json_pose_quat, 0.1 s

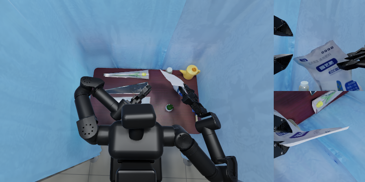R 377 -330 281, 85 32 -42, 53 -58 62, 18. L 328 -84 334, 74 -68 3, -4 -9 -99, 41. Camera -21 -2 1287, 32 1 -95, 3 -100 0
{"right": {"position": [0.377, -0.330, 0.281], "rotation": [0.104, 0.716, 0.446, 0.527], "gripper": 0.018}, "left": {"position": [0.328, -0.084, 0.334], "rotation": [0.257, -0.310, 0.623, -0.671], "gripper": 0.041}}

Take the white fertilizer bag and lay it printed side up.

{"right": {"position": [0.376, -0.334, 0.282], "rotation": [0.064, 0.776, 0.372, 0.505], "gripper": 0.000}, "left": {"position": [0.327, -0.081, 0.327], "rotation": [0.257, -0.311, 0.631, -0.662], "gripper": 0.042}}
